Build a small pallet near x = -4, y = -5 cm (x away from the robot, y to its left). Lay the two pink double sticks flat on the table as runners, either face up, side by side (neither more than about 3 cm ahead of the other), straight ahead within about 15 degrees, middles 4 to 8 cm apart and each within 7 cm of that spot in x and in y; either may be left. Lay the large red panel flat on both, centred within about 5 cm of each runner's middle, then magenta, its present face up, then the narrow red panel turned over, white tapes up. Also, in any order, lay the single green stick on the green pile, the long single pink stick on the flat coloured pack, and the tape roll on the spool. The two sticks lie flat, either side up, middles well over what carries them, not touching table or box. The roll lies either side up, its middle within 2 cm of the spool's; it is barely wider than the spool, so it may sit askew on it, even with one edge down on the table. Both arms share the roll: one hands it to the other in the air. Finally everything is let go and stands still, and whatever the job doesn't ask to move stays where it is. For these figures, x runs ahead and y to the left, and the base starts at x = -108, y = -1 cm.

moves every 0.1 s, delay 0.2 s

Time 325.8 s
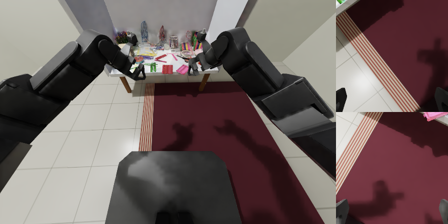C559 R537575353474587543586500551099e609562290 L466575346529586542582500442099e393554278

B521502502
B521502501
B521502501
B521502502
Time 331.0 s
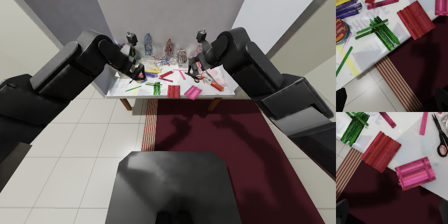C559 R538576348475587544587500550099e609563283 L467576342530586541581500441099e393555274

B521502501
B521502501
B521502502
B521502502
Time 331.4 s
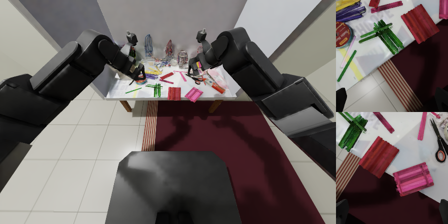C560 R535574352474587543586500551099e607560288 L464573345529586541581500442099e391553276

B521502502
B521502502
B521502502
B521502502
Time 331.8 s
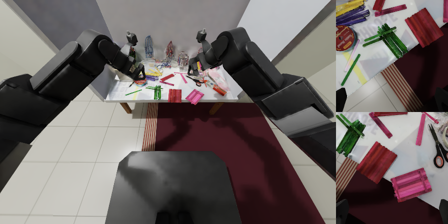C560 R533574352475587543587500550099e604561287 L462574346530586541581500441099e389553278

B521501502
B521501501
B521501501
B521502501
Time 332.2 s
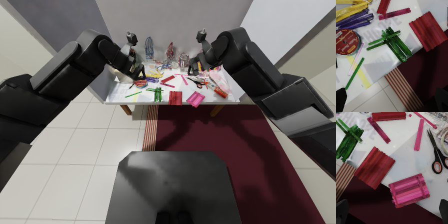C559 R536574351475587544587500549099e606560286 L464573346530586541580500441099e391553279

B521502502
B521502502
B521502502
B521502502
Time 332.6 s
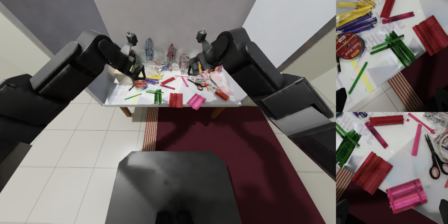C559 R535572350475587543586500551099e606559287 L464572344530586541581500442099e391551276

B521502502
B521502502
B521502502
B521502502
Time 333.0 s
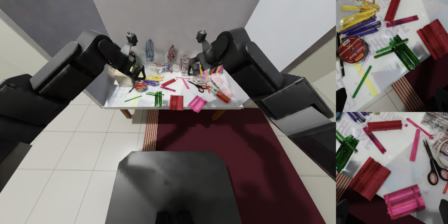C560 R535574349475587543586500551099e606561285 L464574342529586541581500442099e391553274

B521502502
B521502502
B520502501
B520501501
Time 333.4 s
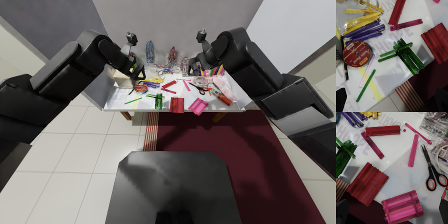C560 R534571354475587543586500551099e605558290 L462571348530586541581500442099e389550279

B520501502
B521501502
B521502502
B521502502
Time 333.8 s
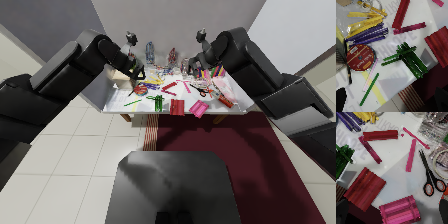C559 R536570353475587544587500550099e607557289 L465570347530586541581500441099e391549280

B521502502
B521502502
B521502502
B521502502
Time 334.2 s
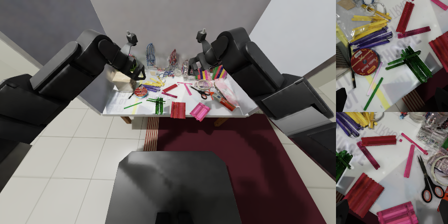C560 R536573350475587543586500551099e608560286 L465573343530586541581500442099e392552275

B521502502
B521502501
B516501501
B511501501
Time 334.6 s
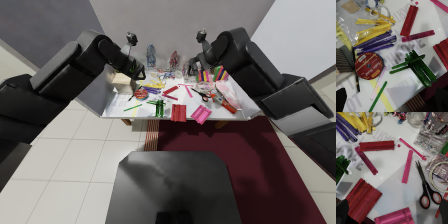C559 R531571351475587543586500551099e602558287 L459571345530586541581500442099e386550277

B506501500
hold
hold
hold
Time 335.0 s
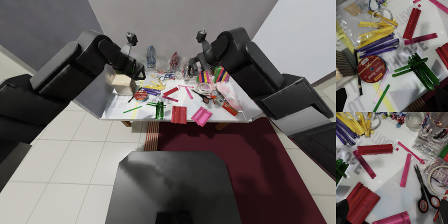C560 R535573351475587543586500551099e606560287 L464573344529586541581500442099e391552276

R491512501500496499460 L493512496498503502460
R482524502500491499460 L487524492496507504460
R483528501497492499460e497494506 L483527492496505504460
R481532499496493499478e496492508 L478532492494503505468e486486489
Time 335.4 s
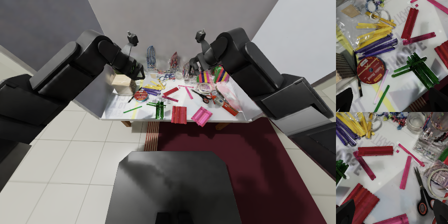C560 R533574352473586544584498554075e606559287 L464573343531586540578501438075e390551275

R482531502499491496494 L479534491494506505484e486484491
R482531505498491497500 L473534492495507508500
R478535503497490498500 L474532494495505506500
R475535502497490499500e484500510 L477535491495506506500
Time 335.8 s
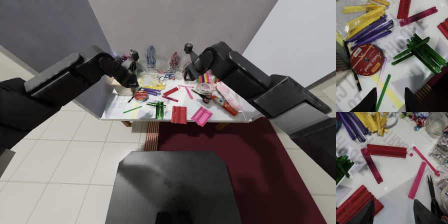C560 R525585352469587539576498565042e604558290 L459585339530590532571502429031e386548271

R478536501497491498500e484499510 L476538489494506506500
R481535503498490497500 L476539490494506507500
R478533504498490498500 L477538492495505507500
R479534504498491497500 L479539492494506506500
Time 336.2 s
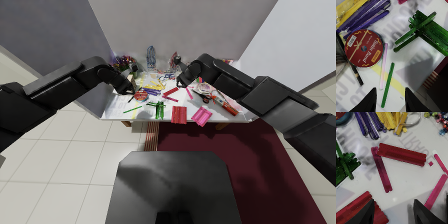C560 R516597352464588531564499577042e598559293 L453596335527593524561503421031e384547269

R482536504498491497500 L481541492494506506500e502502503
R486535504499491497500 L483540496494505507500
R491533505499493497500 L487535496495505506500
R495525504499495498500 L491525500497503504500
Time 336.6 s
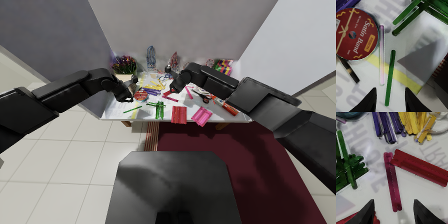C560 R506609352461589524551499586042e590560296 L447609332522596516552502415031e384547269

R498521504499496498500 L496521499497503503500
R500518503499496498500 L498520500497503503500
R500517503500497498500 L498518500498502502500
R500514502500498498500 L498515500498502502500
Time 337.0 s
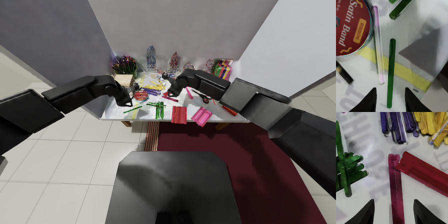C560 R504618353460590519543500590042e585561298 L444618332518598511547501412031e386549271

R500511501500498498500 L497512499498502502500
R499510501500498499500 L497512500
R499510501500498499500 L498511500499501502500
R499510501500498498500 L498512500498501502500
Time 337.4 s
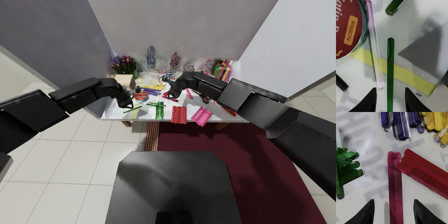C560 R504622353460590518540500591042e583561299 L444622332517598509544501410031e387550272

R499509501500498498500 L499511499498502502500
R499506501 L499508500
R500503501 L498505500
L498503501
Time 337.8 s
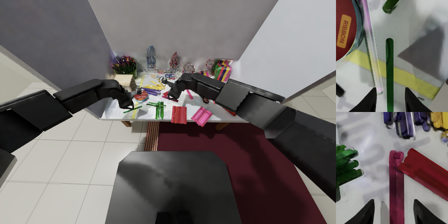C560 R503625353460590516538500592042e582561299 L444625331516599507542500409031e388551273

L499503501
L499503500
L499503501
L499502500
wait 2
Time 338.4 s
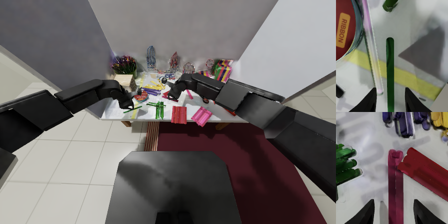C560 R504626353461591517538499592042e582561299 L444626332515599507542500409031e389551274

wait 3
R500505501 L499506499
R500509501 L499509499
R501511501 L499510498
R501510500 L499511496
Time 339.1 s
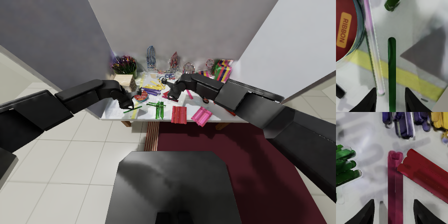C560 R503627354461590517537499593042e581561300 L443626332515599508541501409031e389551274

R502510500 L499511496
R501511499 L499510496
R501511499 L500510496
R501509498 L500508497
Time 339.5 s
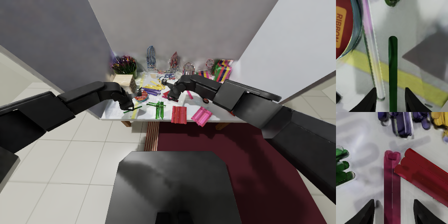C560 R503629355461590517538499593042e579561300 L443629332514599508542501409031e390552274

R501506497 L500505497
R501504497 L500502498
R501504497 L500502498
R500504497 L500502498
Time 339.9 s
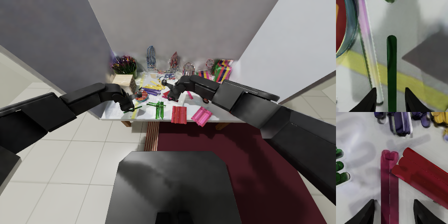C560 R503631355461590517538498593042e578561300 L443631332514599507542501409031e390553274

R501504497 L500502498
R501504497 L500502498
R500503497 L500502498
R500503497 L500502498
R500503497 L500502498
R500503497499499500495 L500502498500500500495
R500503497499499500495 L500502498500500500495
R501503498499500500492 L500502498500500500492
R501503499499501500492 L500502498500500500492
R501502499499501500492 L500502498499500500492
R502502500499501500492 L499502498499499500492
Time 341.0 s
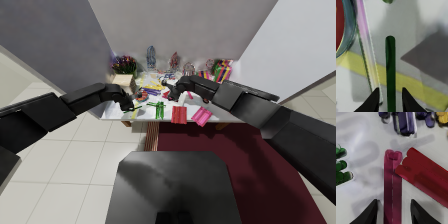C560 R503631355460590516536499593034e578562300 L443631331515599507541501409023e390553274

R502502500500500500492 L500502499500499500492
R502502500500501500492 L500502499500499500494
R503503501500501500492 L499502498499500500495
R503502500500501500492 L499502498
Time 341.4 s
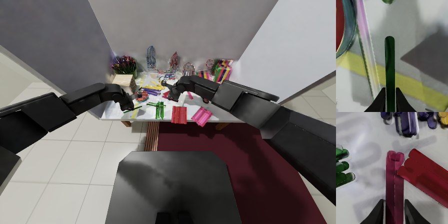C560 R503631354460590516536499593021e578562300 L443631331515599507541501409010e390553274

R504502500499501499493 L499501499
R504502500499500499495 L499501499
R503502500500500500495 L499502499
R504502501500501499506
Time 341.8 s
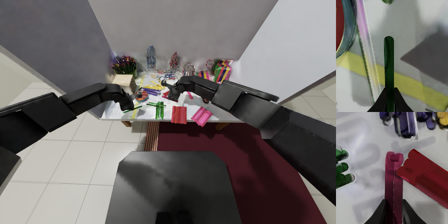C560 R502631354460590517537499593017e578562300 L443631331515599507541501409007e390553274

R504503500 L499502499
R503502500 L499502499
R503502500 L499502499
R503502500 L499502499
R503502500 L499501499
R503502500 L499501499
R504502500
R490488491 L499490499500497500500
R477473482 L500478499500494500500
R485462482500504503500 L515468499501490499500
R502456490501510505500 L529461501502486498500
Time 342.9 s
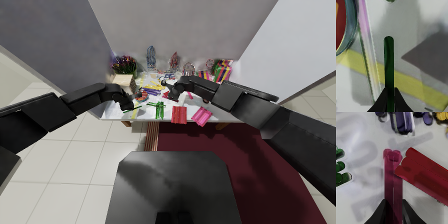C560 R503630353465592517540498592017e579562300 L443631331513599506544500410007e390553274

R527468500502514504500 L542470499502488497500
R536482501502514503500 L547482497502489497500
R528491498501510502500 L544491495501493497500
R526490498501510502500 L544492495501494497500
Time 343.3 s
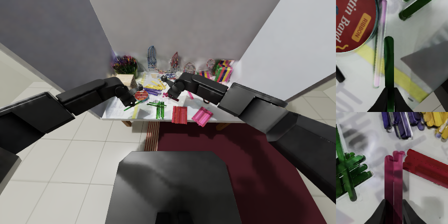C559 R505622351466591523555499583017e584566295 L447623334509599509563501423007e388556276

R529486502502513502500 L539492499502489498500
R528487502502511502500e520507483 L537493499502492497500e517505515
R531489502502511501500e520507482 L541494496501493497500e521503518
R531489502501513502500 L539494497501490500500
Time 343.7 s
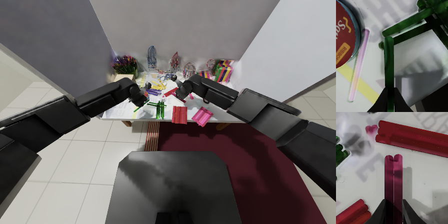C559 R517622350471591529569500572017e593568289 L461622333509599511575501434007e396562280

R528488502502511501500 L537493500502493499500
R531488504502512501500 L542498496501494497500
R532488502502513502500 L534504498501489499500e527505517
R529489501502511501500 L530507495499492498500e523500516
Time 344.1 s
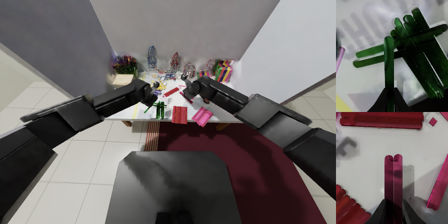C559 R529621350476591533581500559017e599571283 L474622333508599513585501447007e405566286

R531489502502511501500 L519511496
R532488503502513501500 L505512505501498500500
R530488503502511501500 L500513504
R528489503502510501500 L499509500
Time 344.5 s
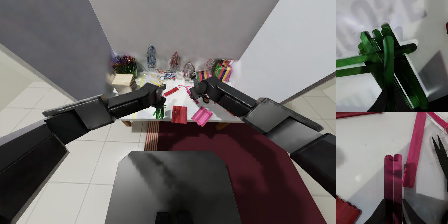C559 R540620349482591537590500543017e605571278 L484626331508599514589499454007e413568290

R524488503502510501500 L502503498e501492506
R522489502502508501500 L502499499e500489508
R520490503503507500500e508501490 L499496502
R512490503502504500500e505501493 L500497501
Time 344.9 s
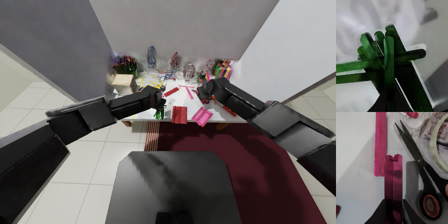C559 R550620349488591539595500530017e608571274 L484630331508599514590499457007e414569290

R508491502501503501500 L500497501
R509490504502503502500 L500497501
R510490503502504502500 L501497501e499490506
R511491502502504501500 L501497501e499489507
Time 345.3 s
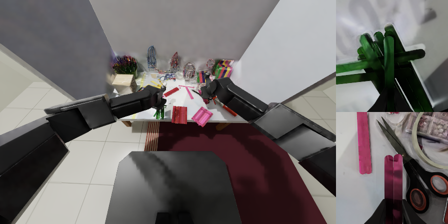C559 R556619349491591540597499523017e610572272 L484630331507599514590499456007e414567291

R509490502502503501500 L498497502
R508490503502503501500
R509490504502503501500 L500500498
R506491503 L501500498
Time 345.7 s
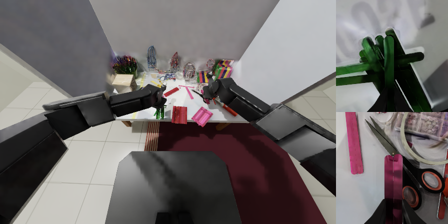C559 R559619349493591541598499517017e611572270 L485629332507599514590500456007e415565293

R505491503 L501501498
R503491503
R502491503
R502491503
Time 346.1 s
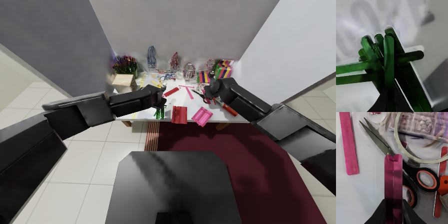C559 R560619349494591541599499516017e611572270 L485629332508599514590500455007e414565293

R502491503
R502493502
R500495501
R499497501
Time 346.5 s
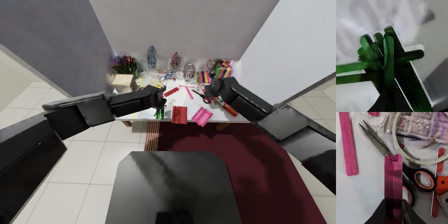C559 R561618350494591542599500515017e612572270 L485629332508599514590499455007e414565293

R500498501
hold
hold
L500500500500500500517
L500500500500500500517
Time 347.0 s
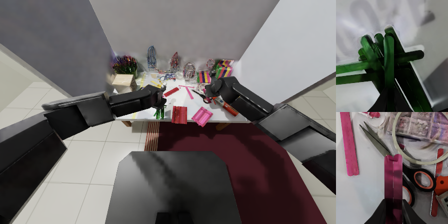C559 R561617350493590542599500515017e612572270 L485629332508599514590499455007e414564293

L500500500500500500512
hold
hold
hold
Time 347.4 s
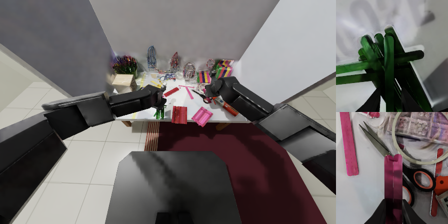C559 R561617350493590542599500515017e612572269 L485629332508599514590499455023e415564293

hold
L510487497501497500540
L519474495502494499540
L536477492505495498540
L547488489505495497540
L550498483502495497532
